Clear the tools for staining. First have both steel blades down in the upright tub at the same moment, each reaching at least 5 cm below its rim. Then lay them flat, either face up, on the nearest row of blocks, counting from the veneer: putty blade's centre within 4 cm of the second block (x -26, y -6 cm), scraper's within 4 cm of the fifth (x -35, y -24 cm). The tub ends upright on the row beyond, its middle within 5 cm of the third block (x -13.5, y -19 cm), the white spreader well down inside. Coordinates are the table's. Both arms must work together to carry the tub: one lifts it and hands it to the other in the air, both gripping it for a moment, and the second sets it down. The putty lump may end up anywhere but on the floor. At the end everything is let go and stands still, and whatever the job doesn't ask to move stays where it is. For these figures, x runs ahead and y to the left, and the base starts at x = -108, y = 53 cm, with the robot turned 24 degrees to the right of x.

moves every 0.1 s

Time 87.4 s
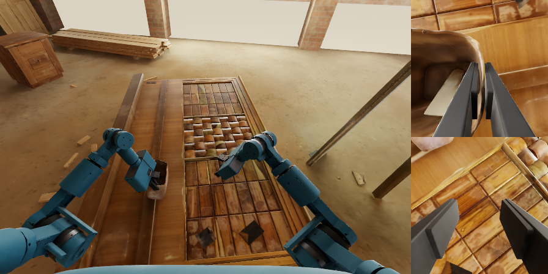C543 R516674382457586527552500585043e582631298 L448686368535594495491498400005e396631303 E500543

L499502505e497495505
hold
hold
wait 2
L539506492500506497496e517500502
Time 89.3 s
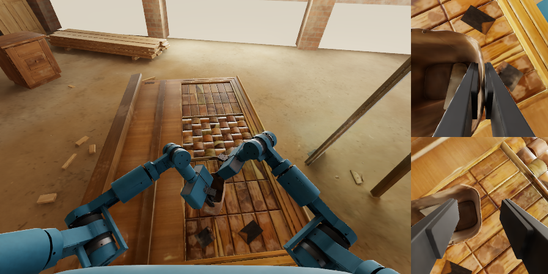C543 R516672383457586526552500585043e582630300 L508686351547587485466503406005e423626306 E500543

L504489501e491491511
L501489501e487490513
L497487502
L500486501
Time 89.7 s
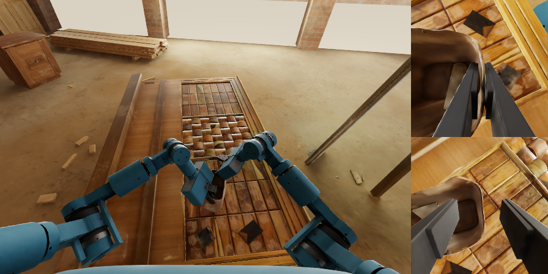C543 R516672383457586526552500585043e582630300 L509681351547587486466503406005e420623310 E500543

L501489500
L500489500e493493507
L500486500e492492509
L499485501
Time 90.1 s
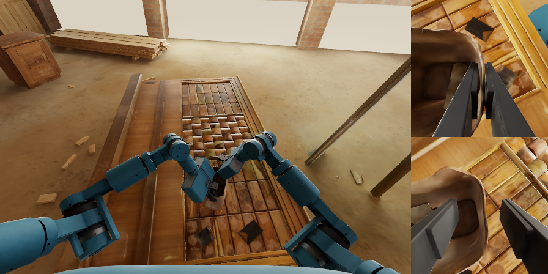C543 R516672383457586526552500585043e582630300 L509675351547587486465503406005e419620312 E500543

L500492501
hold
hold
hold
hold
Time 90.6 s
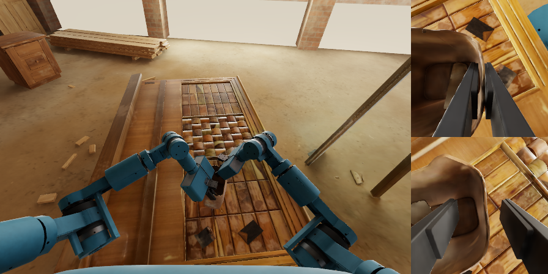C543 R516672383457586526552500585043e582630300 L509674352547587486466503406005e418620313 E500543

R500500501500500500460
R500500500500500500460
R500499500500500500470
R500500500500500500486
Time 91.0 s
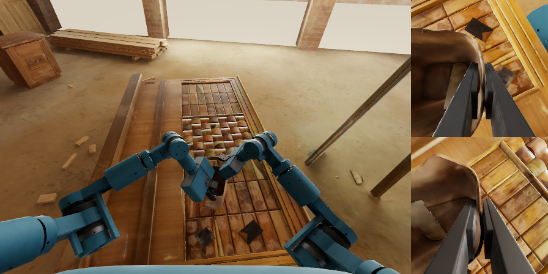C543 R516673384457586527552500585006e582630300 L509674351547587485465503406005e419620313 E500543

R500500500500500500495
R500500500500500500495
R500500500500500500495
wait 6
L500500500500499500529
L500500500500499500529
L500500499500500500519
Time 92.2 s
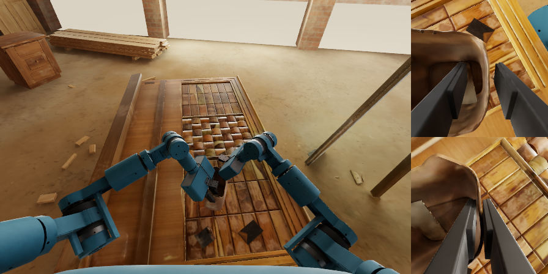C543 R517674383457587526552500585006e582630300 L509673351547587486466504406031e418620313 E500543

hold
L497495501
L494490502
L494488502
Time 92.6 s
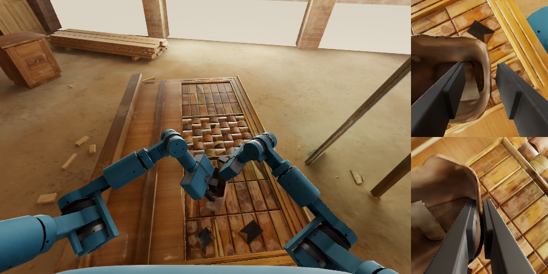C543 R517674382457587525552501585006e582630300 L509671352548587486466504406033e418619313 E500543

L493488502
L493488502
L494488502e490493507
L496493502e492494506
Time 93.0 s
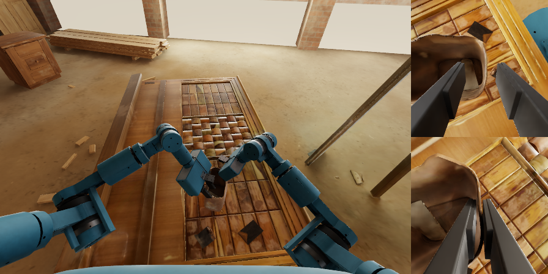C543 R517674382457587525552501585006e582630300 L506666353548587486466504406033e415617315 E500543

L495493502
L494489501
L495490501
L498496501
